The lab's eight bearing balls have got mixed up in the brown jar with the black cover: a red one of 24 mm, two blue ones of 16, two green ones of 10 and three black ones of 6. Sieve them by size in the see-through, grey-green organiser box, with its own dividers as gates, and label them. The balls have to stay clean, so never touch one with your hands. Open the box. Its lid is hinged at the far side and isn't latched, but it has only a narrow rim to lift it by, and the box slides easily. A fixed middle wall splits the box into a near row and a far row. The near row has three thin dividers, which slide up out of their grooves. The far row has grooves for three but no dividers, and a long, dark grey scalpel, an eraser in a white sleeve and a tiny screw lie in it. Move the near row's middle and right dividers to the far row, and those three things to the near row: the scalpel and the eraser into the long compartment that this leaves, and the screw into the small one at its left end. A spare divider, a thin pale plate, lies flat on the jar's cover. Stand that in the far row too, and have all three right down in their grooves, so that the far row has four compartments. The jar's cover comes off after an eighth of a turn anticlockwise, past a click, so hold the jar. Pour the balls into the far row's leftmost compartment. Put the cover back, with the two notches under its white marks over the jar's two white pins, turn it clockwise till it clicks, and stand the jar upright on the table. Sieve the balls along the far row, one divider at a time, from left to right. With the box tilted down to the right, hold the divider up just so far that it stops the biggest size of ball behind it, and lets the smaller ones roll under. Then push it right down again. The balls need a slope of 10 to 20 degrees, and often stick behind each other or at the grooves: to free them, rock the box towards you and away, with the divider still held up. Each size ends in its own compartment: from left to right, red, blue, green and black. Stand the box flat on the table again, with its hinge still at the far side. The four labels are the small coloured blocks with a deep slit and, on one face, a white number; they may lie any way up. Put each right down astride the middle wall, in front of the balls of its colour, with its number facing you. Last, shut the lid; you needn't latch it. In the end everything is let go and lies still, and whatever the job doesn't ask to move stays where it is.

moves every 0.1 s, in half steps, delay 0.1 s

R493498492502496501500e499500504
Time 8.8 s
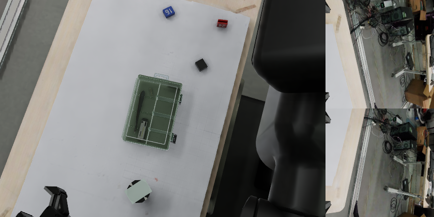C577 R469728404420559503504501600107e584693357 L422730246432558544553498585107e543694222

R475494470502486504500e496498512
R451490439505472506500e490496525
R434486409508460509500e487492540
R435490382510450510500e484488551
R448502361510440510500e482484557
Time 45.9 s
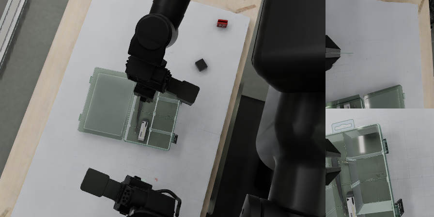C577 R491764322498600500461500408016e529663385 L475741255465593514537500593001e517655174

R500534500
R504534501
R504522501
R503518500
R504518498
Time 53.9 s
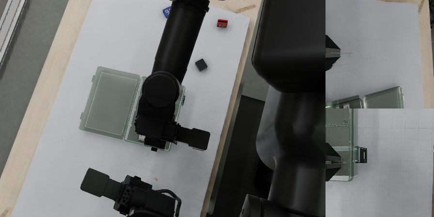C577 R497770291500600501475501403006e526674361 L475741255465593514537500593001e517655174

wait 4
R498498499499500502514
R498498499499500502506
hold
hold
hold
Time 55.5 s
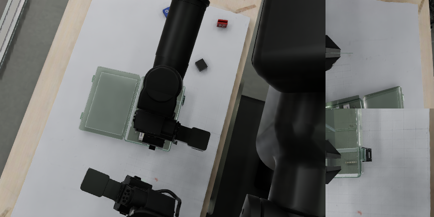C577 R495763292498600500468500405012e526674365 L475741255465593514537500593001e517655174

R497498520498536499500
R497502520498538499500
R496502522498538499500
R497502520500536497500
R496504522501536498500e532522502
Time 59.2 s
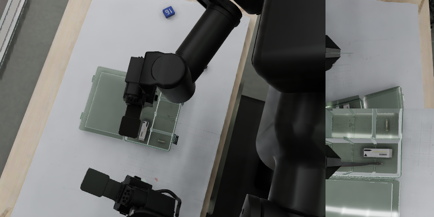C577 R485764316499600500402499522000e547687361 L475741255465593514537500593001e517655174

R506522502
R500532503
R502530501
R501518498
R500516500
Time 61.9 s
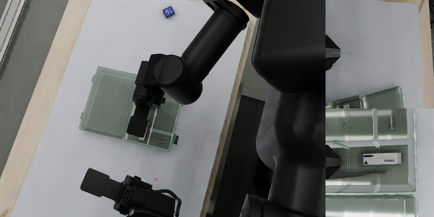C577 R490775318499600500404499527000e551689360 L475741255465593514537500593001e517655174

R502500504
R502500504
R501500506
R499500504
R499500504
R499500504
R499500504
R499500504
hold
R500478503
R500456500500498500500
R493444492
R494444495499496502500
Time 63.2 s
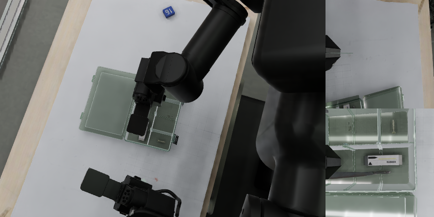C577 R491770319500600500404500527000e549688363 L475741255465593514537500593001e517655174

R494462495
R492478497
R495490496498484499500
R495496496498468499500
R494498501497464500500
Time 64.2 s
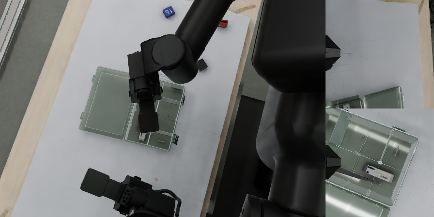C577 R489763317503600496401502484000e544681374 L475741255465593514537500593001e517655174

R492498504498466499500
R494498501497464498500
R494498505497464500500
R493498502497466500500
R493498502497466498500
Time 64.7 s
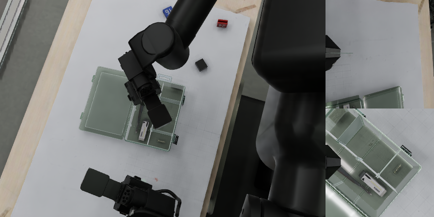C577 R489763318506600494412503452000e540676379 L475741255465593514537500593001e517655174

R492498501497464498500
R490498503497464500500
R493498500497464500500
R494498498496464499500
R491498498496466499500
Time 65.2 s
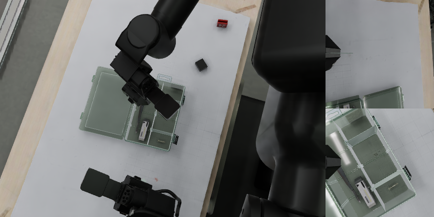C577 R488763318510599494433503426000e534672380 L475741255465593514537500593001e517655174

R490498500498466499500
R492498497498464499500
R492496497496464499500
R493498500496464499500
R492498501498464499500
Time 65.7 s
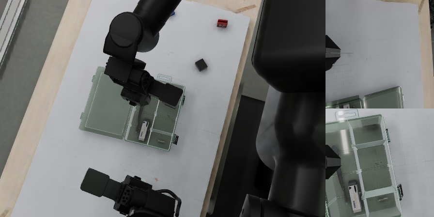C577 R487763318514599495460501408000e527668377 L475741255465593514537500593001e517655174

R493498500498464499500
R492498497497480500500
R494498498
hold
R501498496
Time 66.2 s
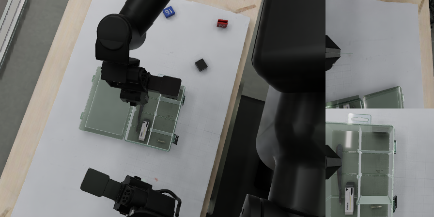C577 R486763318516599496478499402000e522665373 L475741255465593514537500593001e517655174

R501498496
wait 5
R498520499
R498534499
R503538500
R503524500
R503520500
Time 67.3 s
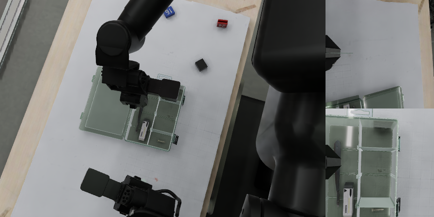C577 R486768318515599496478499402000e521666370 L475741255465593514537500593001e517655174

R503520500
R504520501501502498500
R503518500
R503514500
R503514500
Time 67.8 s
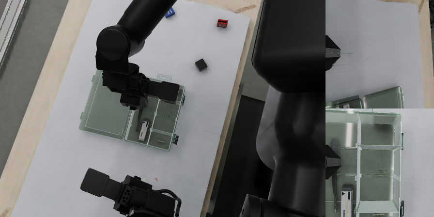C577 R485772318515599496477500403000e521668367 L475741255465593514537500593001e517655174

R503516500
R504512498
R504506501
R504504501
R504504501
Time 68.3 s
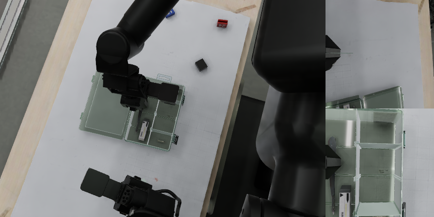C577 R485774318515599496478500403000e521668365 L475741255465593514537500593001e517655174

R504504501
R504504501
R504504501
R504504501
R504502501
R504502501
R504502501
R504502501
R504504501
R504504501
R506504499
R508504499
R512504501500502497500
R516504502
R520504503501504498500
R521504506
R521504506500504497500
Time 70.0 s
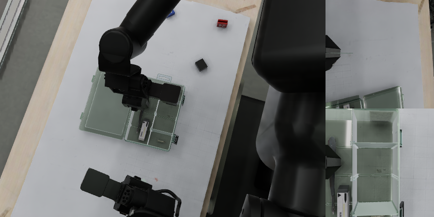C577 R487774318515599496476499403000e522669366 L475741255465593514537500593001e517655174

R518506506
R514506505
R511504506
R511504506
R509506505
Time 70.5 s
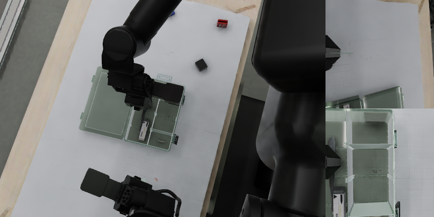C577 R489774318516599495474499403000e523669368 L475741255465593514537500593001e517655174

R506506505
R506504505
R506504505
R506504505
R506504505
R506504505
R506504505
R506504505
R506504505
R506500505501502498517
R506494505501502498517
R503456502500500500513
R497418498
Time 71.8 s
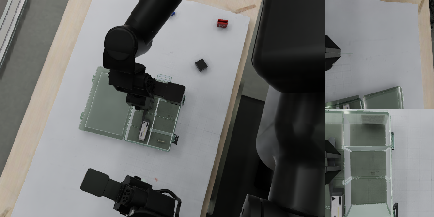C577 R490773318517598495474500403014e524669370 L475741255465593514537500593001e517655174

R488436496
R490472497
R496490499503518502500
R494494498505534504500
R504498495502536501500
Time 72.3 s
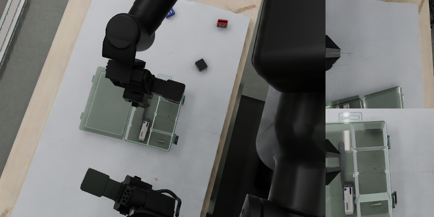C577 R488763318514599495465501406015e526667377 L475741255465593514537500593001e517655174

R504498495502536501500
R500498497503538502500
R501498496502538501500
R502498497503536500500
R502498497504538501500
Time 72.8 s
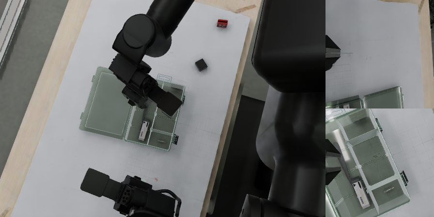C577 R488763317511599494436502424015e533671379 L475741255465593514537500593001e517655174

R501498496503538502500
R502498497502536501500
R501498498502536501500
R501498496503538502500
R502498494503538502500
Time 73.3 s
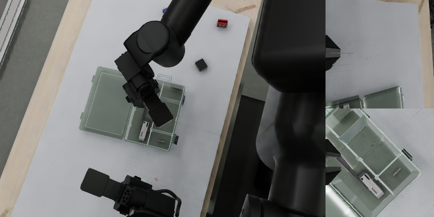C577 R488763318506600495413503451015e539676378 L475741255465593514537500593001e517655174

R503498490502536501500
R502498494502536501500
R500498493502536501500
R500498493502538501500
R500498493502538501500
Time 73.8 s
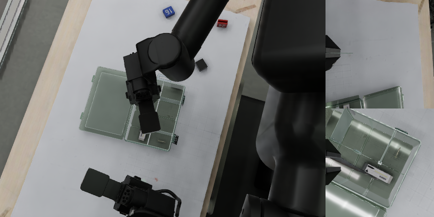C577 R488763317503600497401502483015e543681373 L475741255465593514537500593001e517655174

R500498493502536501500
R500498493503536502500
R499498494503538502500
R499500494502538501500
R498500496502522501500
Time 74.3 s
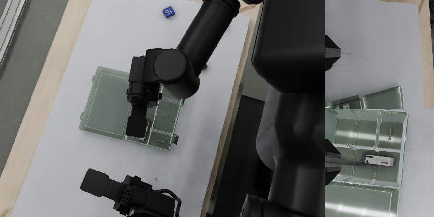C577 R488763316500600500402500518015e545685366 L475741255465593514537500593001e517655174

hold
hold
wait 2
R502504501
R503510502498502499500
R503526502
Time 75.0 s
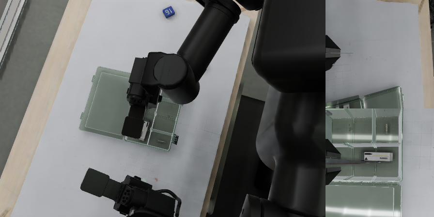C577 R488764316499600500403499524015e545686363 L475741255465593514537500593001e517655174

R499534502
R503532500
R500518500
R500514500
R498514499
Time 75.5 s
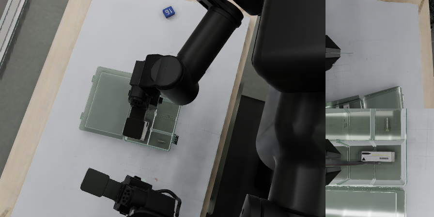C577 R488770316500600500403500525015e547688361 L475741255465593514537500593001e517655174

R501516498
R500516500
R500510500
R500508500
R498510499
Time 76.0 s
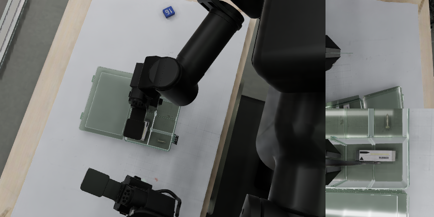C577 R488774316500600500403500525015e548688359 L475741255465593514537500593001e517655174

R498510499
R500504500
hold
hold
hold
R500502500500500500484
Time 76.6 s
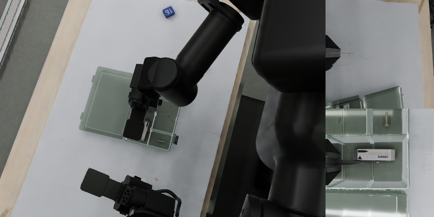C577 R488775316500600500403500525015e548688358 L475741255465593514537500593001e517655174

R500502500500500500484
R502502501500500500489
R502502501500500500489
R502502501500500500489
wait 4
R500488500
R499474502
R496448502
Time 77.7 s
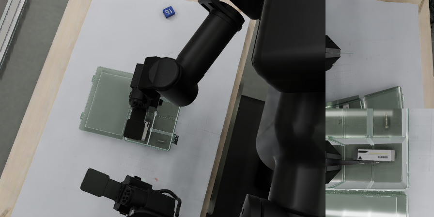C577 R488774316500600500403500525012e548688359 L475741255465593514537500593001e517655174

R493430502
R493450500
R502464524
R514464551499500502490
R507470546
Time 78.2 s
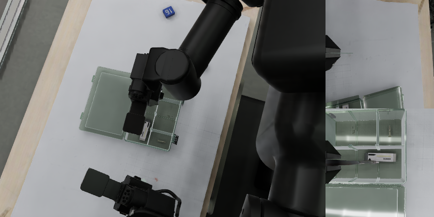C577 R490762319500600499403500524012e547686367 L475741255465593514537500593001e517655174

R509480547497502500490
R515484559
R518486569497502500490
R520486563496502502490 L506506528
R518486565 L515512557500496500500
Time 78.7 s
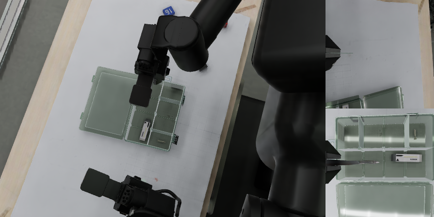C577 R493757334500600497403500525012e554682380 L475741256465593514537500593001e517657175

R521486564497502500490 L521514574
R511490539 L515508547
R510490543499502502490 L513508545501498498500
R515488552496500502490 L513512558
R518486569 L521514574501498498500
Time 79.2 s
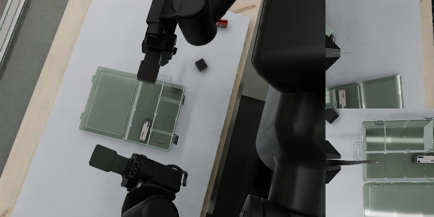C577 R498755347499600494403501526012e564678390 L478744269465593512534500594001e518669184

R511490541 L512508547
R511490541499502502490 L515508547501498498500
R515488552496502502490 L513512558498496499500
R516486571 L521514574
R510490543 L512508547
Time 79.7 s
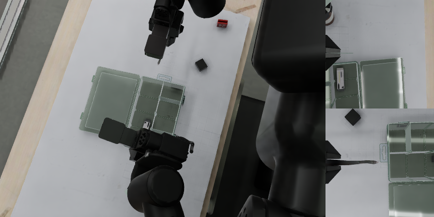C577 R502752360498600492404500527012e572671399 L482747284466593511531501595001e519681197

R511490541499502502490 L513508545501498498500
R517488551 L515512557500496500500
R518486572499502502490 L522514573501496498500
R511490544 L513508545
R503496520 L512508547
